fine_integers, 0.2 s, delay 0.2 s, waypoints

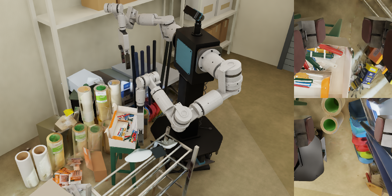R 351 -442 731, -4 2 -100, -4 -100 -2, 101. L 450 192 500, 0 -1 -100, 38 93 -1, 69. Camera 882 1464 1756, -29 -77 -56, -94 35 0
35109,-44203,73119,-31164,617,612,10100,44955,19156,49979,-6012,-30807,175,6939

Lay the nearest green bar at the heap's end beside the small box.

35087,-44231,73051,-31173,626,630,10100,45091,19372,49998,-6445,-30700,131,7119
